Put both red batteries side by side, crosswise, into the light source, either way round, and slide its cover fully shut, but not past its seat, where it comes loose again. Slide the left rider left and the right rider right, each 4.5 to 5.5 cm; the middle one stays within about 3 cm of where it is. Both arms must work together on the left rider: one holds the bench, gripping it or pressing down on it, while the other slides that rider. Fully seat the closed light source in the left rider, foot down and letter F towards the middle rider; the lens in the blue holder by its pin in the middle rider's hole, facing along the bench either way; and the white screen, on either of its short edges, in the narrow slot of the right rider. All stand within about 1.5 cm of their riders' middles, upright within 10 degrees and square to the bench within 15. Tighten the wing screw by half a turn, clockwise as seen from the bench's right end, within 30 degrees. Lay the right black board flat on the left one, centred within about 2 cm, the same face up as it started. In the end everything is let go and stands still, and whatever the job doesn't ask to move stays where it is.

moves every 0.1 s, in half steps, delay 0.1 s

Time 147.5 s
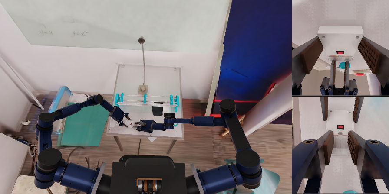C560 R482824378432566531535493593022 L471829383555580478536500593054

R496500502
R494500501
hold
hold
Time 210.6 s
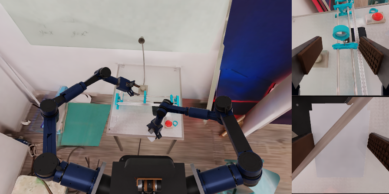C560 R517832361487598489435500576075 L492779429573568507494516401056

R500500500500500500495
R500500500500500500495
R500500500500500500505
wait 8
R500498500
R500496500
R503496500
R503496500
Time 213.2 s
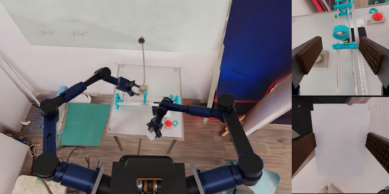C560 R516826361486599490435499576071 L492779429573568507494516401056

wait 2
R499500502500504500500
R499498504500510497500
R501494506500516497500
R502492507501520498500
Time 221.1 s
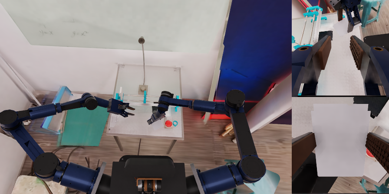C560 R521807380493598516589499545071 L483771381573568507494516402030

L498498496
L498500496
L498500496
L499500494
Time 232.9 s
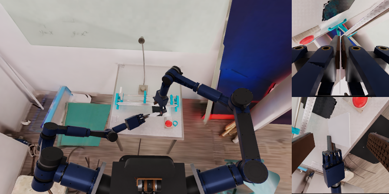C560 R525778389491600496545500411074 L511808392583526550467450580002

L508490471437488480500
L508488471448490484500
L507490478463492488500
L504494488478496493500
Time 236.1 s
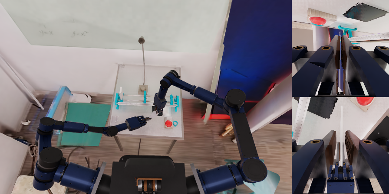C560 R523788390491600495545500411012 L513806385583536542455500589002

R500500500500500500494
hold
hold
hold
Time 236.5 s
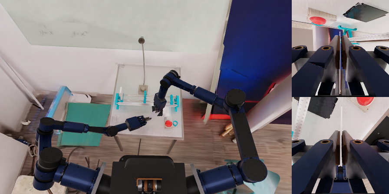C560 R523788390491600495545500411002 L513806385583536542454500589002

L500500500500500500519
L500500500500500500519
L500500500500500500514
hold
hold
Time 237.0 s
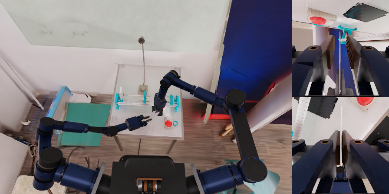C560 R523788390491600495545500411002 L513806385583536542454500589018

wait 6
R514458508
R529416515
R518444512
R505484507
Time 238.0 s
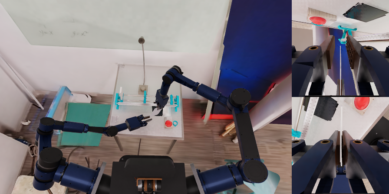C560 R526778393491600496545500411002 L513806385583536542454500589018

hold
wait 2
R508496506503492500500
R516492515506486499500
R518490517506484499500
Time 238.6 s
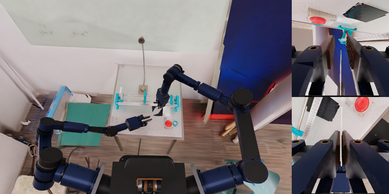C560 R527777393492600496549501413002 L513806385583536542454500589018

R521490519506484499500
R521492519507484498500
R521492519507484498500
R518492519507484498500
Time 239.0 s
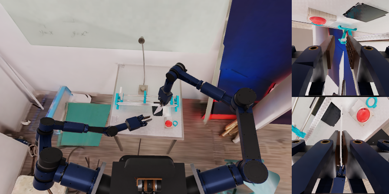C560 R532776397493600500560504420002 L513806385583536542454500589018

R518492519507486498500
R519494518504486498500
R521494519505484497500
R521494519507482498500
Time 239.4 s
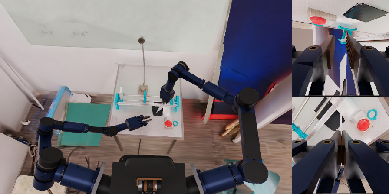C560 R536774401494600503569506428000 L513806385583536542454500589018

R519496518506484499500
R521496519505486497500
R521496519507484495500
R521496519507484498500
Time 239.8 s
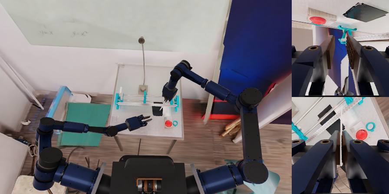C560 R540773405496600507578508438002 L513806385583536542454500589018

R519498518505486497500
R519498518505486497500
R518498519505484497500
R521500519505482497500
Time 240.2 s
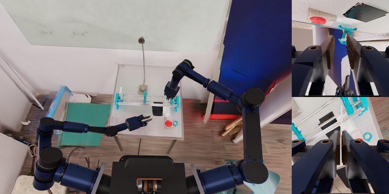C560 R544773409497599511586508449002 L513806385583536542454500589018

R519500518505484497500
R521500519505486497500
R521500519507484495500
R521502519507484495500
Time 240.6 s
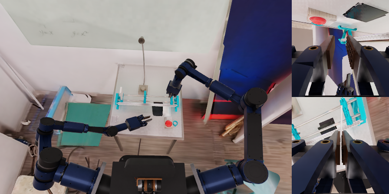C560 R548772413498599516592508461002 L513806385583536542454500589018

R518502517504486495500
R519502515504488495500
R514502514505488497500
R514502514502490497500
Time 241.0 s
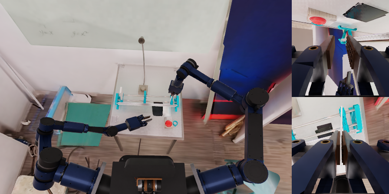C560 R552773416500598519596506472002 L513806385583536542454500589018

R514502511502490497500
R512502510502492497500
R511502509502494497500
R507502508501494498500
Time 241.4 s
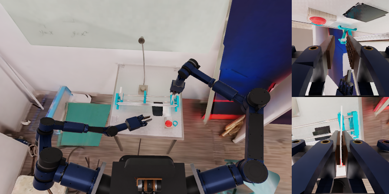C560 R555773419501598521598504479002 L513806385583536542454500589018

R505502507501494498500
R508502506502494497500
R508502506501494498500
R507502508501496498500
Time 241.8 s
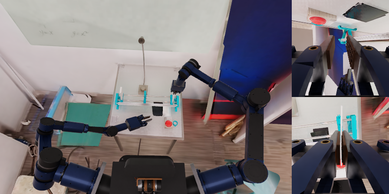C560 R556774420501597522599502483002 L513806385583536542454500589018

R506502505501496498500
R505500504
R505500504501498498500
R505502504501496498500
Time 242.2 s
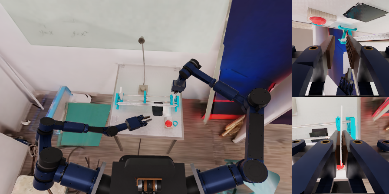C560 R557774421502597523599502486002 L513806385583536542454500589018

R503502505
R505500504501498498500
R503500502
R502502504501496498500
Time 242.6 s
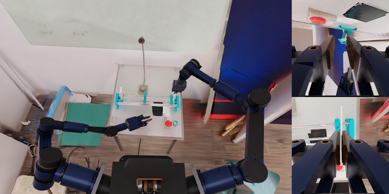C560 R558774422502597524599501488002 L513806385583536542454500589018

R502502504
R503500502501498498500
R505500504
R503500502500496500500
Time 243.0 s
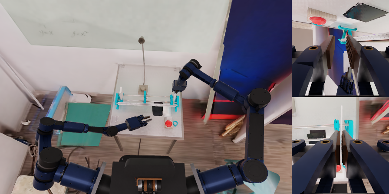C560 R559774423503597525600500490002 L513806385583536542454500589018

R503500502
R505500504503498500500
hold
hold
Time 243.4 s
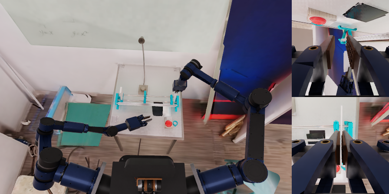C560 R559775423502597526600500493002 L513806385583536542454500589018

hold
hold
R493510509
R480530522
R477532523
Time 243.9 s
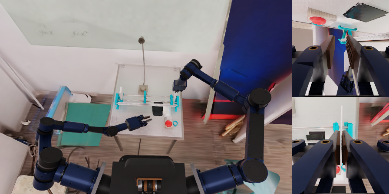C560 R559776425502597526600500493002 L513806385583536542454500589018

R485518509
R496504502
hold
hold
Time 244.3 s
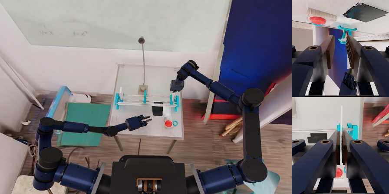C560 R556779427502597526600500493002 L513806385583536542454500589018

hold
R500502500
R498502499
R497502498498498499500
hold
R497502500
R496504499
R497504498502498501500
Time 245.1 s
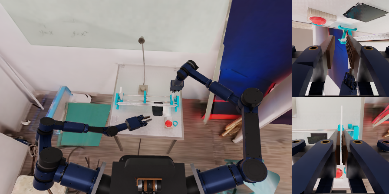C560 R555780427502597526600499494002 L513806385583536542454500589018

hold
hold
hold
hold
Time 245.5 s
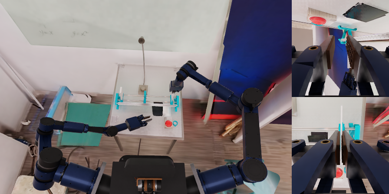C560 R555781426502597526600500495002 L513806385583536542454500589018

hold
R500502500
R500504500
hold
R500504500
R500506500
hold
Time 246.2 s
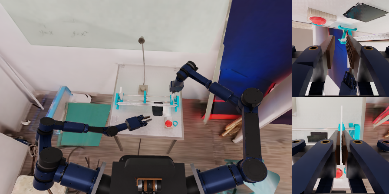C560 R555781426502597526600500495002 L513806385583536542454500589018

hold
R500504500
hold
hold
R500504500
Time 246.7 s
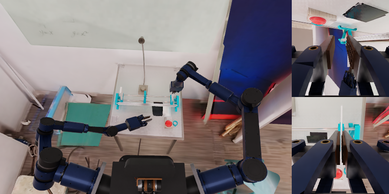C560 R555782427502597526600500495002 L513806385583536542454500589018

hold
R500504500
hold
R500502500
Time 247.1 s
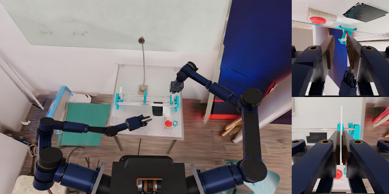C560 R556783427502597526600500495002 L513806385583536542454500589018

R500504500
R500506500
hold
R500502500
R500504500
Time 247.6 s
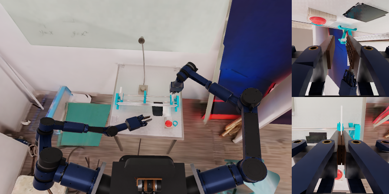C560 R556783427502597526600500495001 L513806385583536542454500589018

hold
R500504500
R500504500
hold
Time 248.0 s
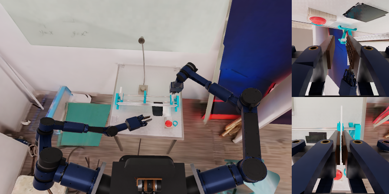C560 R555784427502597526600500495002 L513806385583536542454500589018

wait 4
R500500500500500500529
R500500500500500500529
R500500500500500500522
R500500500500500500505
hold
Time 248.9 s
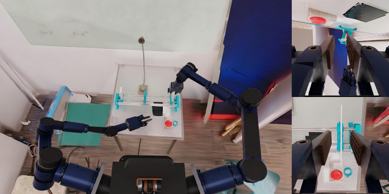C560 R555784427502597526600500495029 L513806385583536542454500589018

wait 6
R500466497
R499430494
R500418497
R500416497
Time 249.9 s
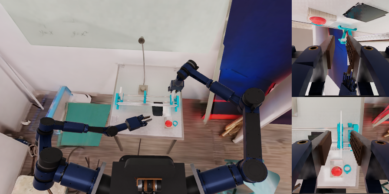C560 R555776426502597526600499495029 L513806385583536542454500589018

R498452499
R499488502
hold
hold
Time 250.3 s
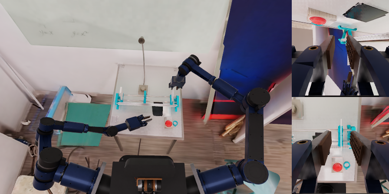C560 R555767426502596527600500495029 L513806385583536542454500589018

hold
hold
hold
hold
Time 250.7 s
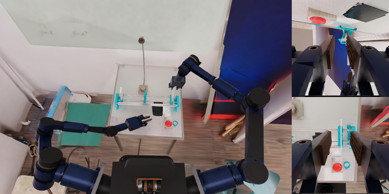C560 R555767426502596527600500495029 L513806385583536542454500589018

hold
hold
hold
hold
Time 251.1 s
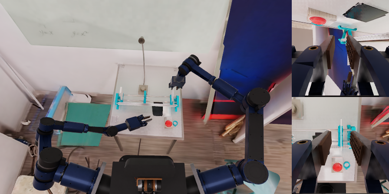C560 R555767426502596527600500495029 L513806385583536542454500589018

hold
hold
hold
hold
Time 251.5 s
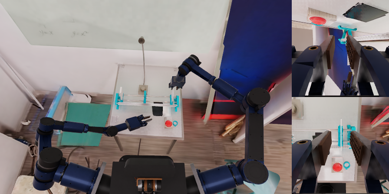C560 R555767426502596527600500495029 L513806385583536542454500589018

done
